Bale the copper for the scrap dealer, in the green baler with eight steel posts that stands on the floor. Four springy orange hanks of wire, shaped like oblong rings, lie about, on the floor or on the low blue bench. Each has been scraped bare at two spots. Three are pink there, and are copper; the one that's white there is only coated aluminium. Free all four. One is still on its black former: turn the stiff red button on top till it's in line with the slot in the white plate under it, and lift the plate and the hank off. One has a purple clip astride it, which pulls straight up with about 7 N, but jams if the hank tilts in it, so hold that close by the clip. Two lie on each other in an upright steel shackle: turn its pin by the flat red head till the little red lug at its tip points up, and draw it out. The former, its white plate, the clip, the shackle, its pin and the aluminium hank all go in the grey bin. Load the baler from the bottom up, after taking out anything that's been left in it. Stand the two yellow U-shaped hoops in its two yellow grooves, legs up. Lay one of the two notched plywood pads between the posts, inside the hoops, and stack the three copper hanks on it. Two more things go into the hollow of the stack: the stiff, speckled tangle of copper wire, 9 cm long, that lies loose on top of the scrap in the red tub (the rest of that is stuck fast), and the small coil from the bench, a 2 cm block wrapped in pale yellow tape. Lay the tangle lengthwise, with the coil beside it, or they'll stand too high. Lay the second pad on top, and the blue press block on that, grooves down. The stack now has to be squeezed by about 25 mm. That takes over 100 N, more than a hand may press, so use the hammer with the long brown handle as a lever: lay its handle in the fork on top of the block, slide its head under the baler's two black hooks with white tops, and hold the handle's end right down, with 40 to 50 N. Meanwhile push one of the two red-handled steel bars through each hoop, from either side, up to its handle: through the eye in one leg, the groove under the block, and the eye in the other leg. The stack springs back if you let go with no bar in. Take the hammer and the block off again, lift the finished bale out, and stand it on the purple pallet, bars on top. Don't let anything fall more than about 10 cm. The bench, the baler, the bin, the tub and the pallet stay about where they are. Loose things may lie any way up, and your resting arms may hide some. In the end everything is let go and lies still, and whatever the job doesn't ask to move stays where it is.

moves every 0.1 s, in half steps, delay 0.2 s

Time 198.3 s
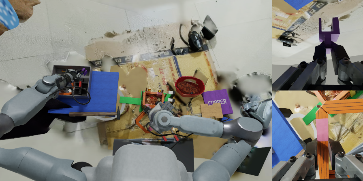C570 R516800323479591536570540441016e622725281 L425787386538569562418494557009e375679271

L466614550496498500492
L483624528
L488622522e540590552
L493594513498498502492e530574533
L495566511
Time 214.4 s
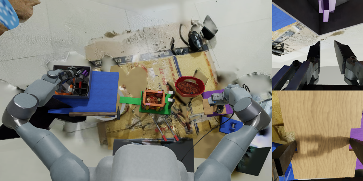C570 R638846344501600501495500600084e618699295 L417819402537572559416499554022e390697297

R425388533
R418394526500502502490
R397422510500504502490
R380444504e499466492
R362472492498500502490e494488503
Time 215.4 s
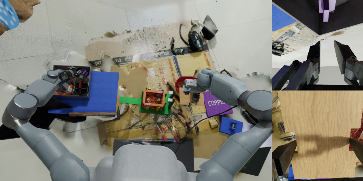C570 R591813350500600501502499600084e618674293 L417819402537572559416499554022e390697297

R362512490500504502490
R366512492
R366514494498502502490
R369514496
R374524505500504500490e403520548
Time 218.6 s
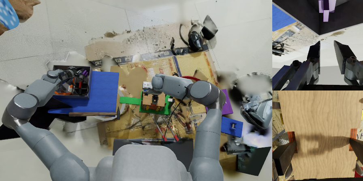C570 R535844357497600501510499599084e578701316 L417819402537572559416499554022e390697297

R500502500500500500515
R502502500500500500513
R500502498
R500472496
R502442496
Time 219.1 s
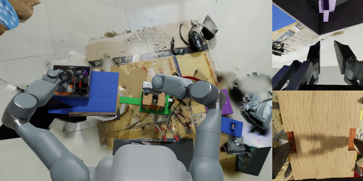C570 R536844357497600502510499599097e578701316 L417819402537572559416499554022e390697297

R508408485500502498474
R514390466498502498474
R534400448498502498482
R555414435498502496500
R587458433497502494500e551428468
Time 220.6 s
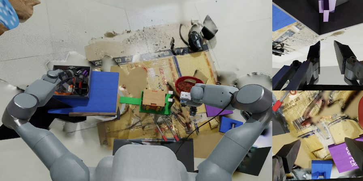C570 R595822330512599498520500598073e610669298 L417819402537572559416499554022e390697297

R619540470497506494500
R619548472497504494500
R623550471499506494500
R620550474499506494500
R622550475497504494500
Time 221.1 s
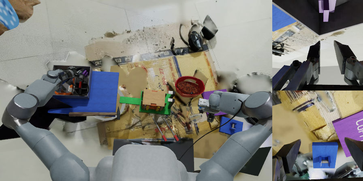C570 R622830323517598496524500597073e617673293 L417819402537572559416499554022e390697297

R622550475497504494500
R626550475499506494500e531564476
R622548475499504494500e529568472
R616548478499504494500
R587536488500504496500
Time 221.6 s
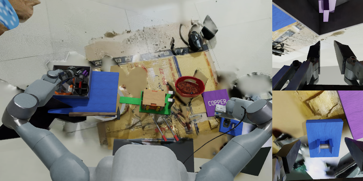C570 R655844316521598494527500596073e624688289 L417819402537572559416499554022e390697297

R565524488
R532510496
R512504497
hold
hold
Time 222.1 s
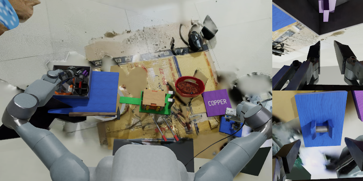C570 R671850313523597493529500596073e626699287 L417819402537572559416499554022e390697297

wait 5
R504520500
R510540499
R514554496
R518558498
R518550498
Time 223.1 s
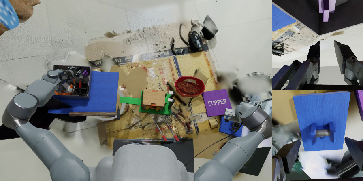C570 R672856313522597493529500596073e624705287 L417819402537572559416499554022e390697297

R518542500
R514526502
R508516503
R506512503
R504512502
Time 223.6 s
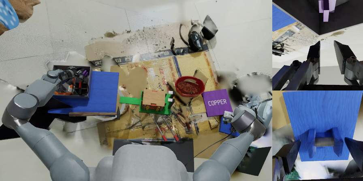C570 R675867312522597493529500596073e621718287 L417819402537572559416499554022e390697297

R504506500500498498460
R502502502500498498460
R500500502500500500460
R500500500500500500460e505500493
R500500500500500500460
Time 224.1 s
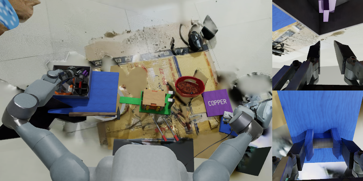C570 R675869312523597493529500596050e620721286 L417819402537572559416499554022e390697297

R500500500500500500460
hold
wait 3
R500488500
R500476500
R504462502
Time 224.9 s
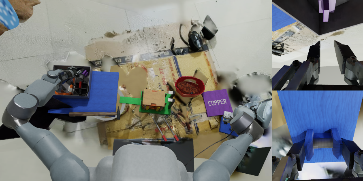C570 R675869312523597493528501596050e621720286 L417819402537572559416499554022e390697297

R506456501
R506420501
R508386501500496500490
R514368502500494502490e551374452
R510368497498492504490e547384436
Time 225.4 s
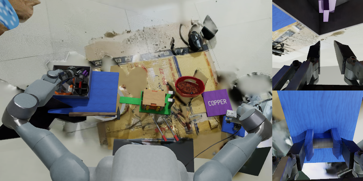C570 R676855312523597493527501596050e626705284 L417819402537572559416499554022e390697297

R510368501501492506490
R509368507500490504490
R511368505500488504490
R506368503500486504490e525426408
R476386517499470506490e520442415
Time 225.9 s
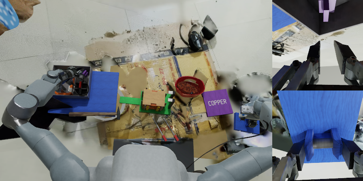C570 R681821311522597492518504598050e635677270 L417819402537572559416499554022e390697297

R438408536499456510490
R408446543497448512490
R404476542497446510490e500488486
R398496536495446511490e503502494
R394500543497448512490
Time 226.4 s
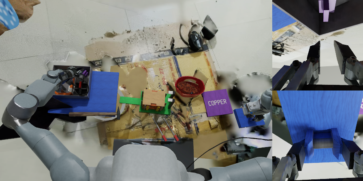C570 R670798317518598496482507598050e637663258 L417819402537572559416499554022e390697297

R395500545497444510490
R396500543497444510490
R396502539495446511490
R398502540495446511490
R398502540497446510490e482504538
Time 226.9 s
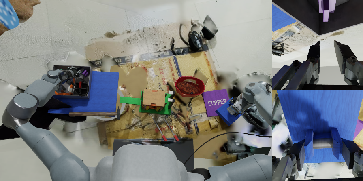C570 R644798327509600499436507576050e635662263 L417819402537572559416499554022e390697297

R398502540497446508490e482506538
R394500541497446510490
R394498543499444510490
R398498540501446508490
R396498539501446508490
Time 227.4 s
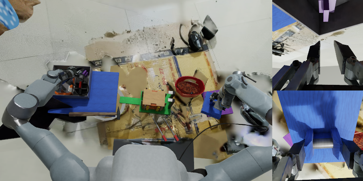C570 R621799337502600498408503540050e629662273 L417819402537572559416499554022e390697297

R394496541503446510490
R396496541505446509490e457490547
R398494540507446507490e451484548
R402494540509446507490
R400494538509446509490
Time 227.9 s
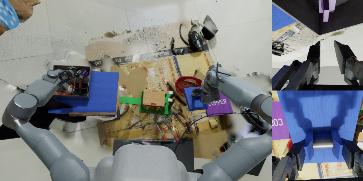C570 R595799347495600500401495489050e621662284 L417819402537572559416499554022e390697297

R396494539509448509490e441488545
R396492543509448507490e428480551
R406490539509446505490
R408492541509446507490
R400492542507448507490e425494543
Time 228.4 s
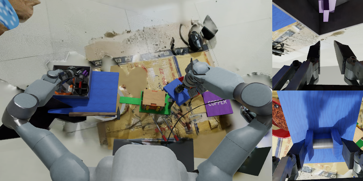C570 R566798358488599504422493437050e606660297 L417819402537572559416499554022e390697297

R400498540509448507490e420498542
R408504539511446507490
R425538517509448507490
R430564502509450507490
R464596472505464505490
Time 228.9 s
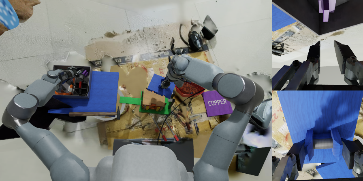C570 R541799366480598503463496407050e590663307 L417819402537572559416499554022e390697297

R491610457504478503490e518580516
R511592458502488500490e529570507
R498562466500492504490
R491524489
R498506496
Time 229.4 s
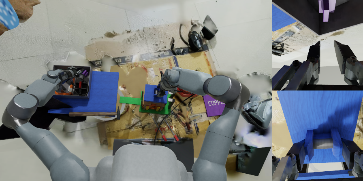C570 R536821359477597502489500401050e588677312 L417819402537572559416499554022e390697297

R500496502
R500496502
R500496502
R500496504
R500496504
R500498504
R500498504
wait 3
R500510502
R500524502500502498490
R500534498
R500534498e504536502
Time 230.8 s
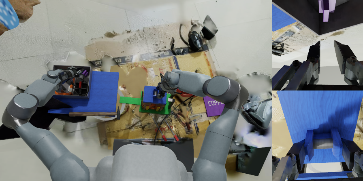C570 R535824359475597503490500401050e589680312 L417819402537572559416499554022e390697297

R502528500e510534499
R498520500
R498516500
R500518500
R500512502
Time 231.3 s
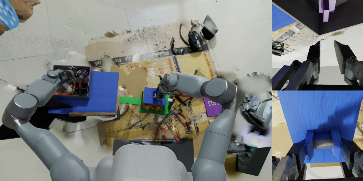C570 R535831358476597503489500401050e589687313 L417819402537572559416499554022e390697297

R502504502e506510497
Re508506497
hold
hold
hold
